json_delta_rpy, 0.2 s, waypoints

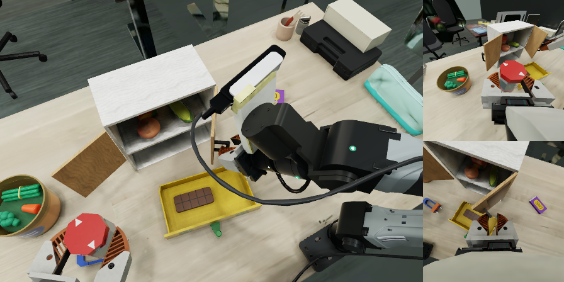R 263 -95 158, 63 21 -75, 32 -95 1, 25. L 219 209 165, 78 -53 -32, -57 -82 0, 63. Camera 66 58 659, 41 -21 -89, -46 -89 0

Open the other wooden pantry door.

{"right": {"position": {"x": -12.0, "y": -4.0, "z": 4.5}, "rotation": {"roll": 0.3, "pitch": 0.3, "yaw": -1.6}, "grip": 0.39}, "left": {"rotation": {"roll": -0.1, "pitch": -0.1, "yaw": -0.1}, "grip": 0.44}}
